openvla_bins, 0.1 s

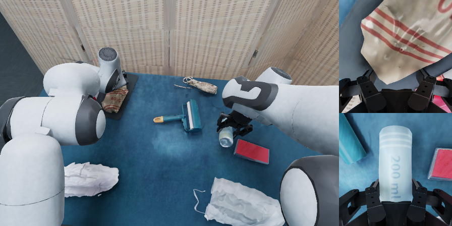R 238 84 820, -29 62 73, 91 41 2, 51. L -302 -160 1076, -19 22 96, -84 46 -27, 70. Camera 853, 0 -52 -85

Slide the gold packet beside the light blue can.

126 129 126 125 127 131 33 128 131 126 127 128 127 210
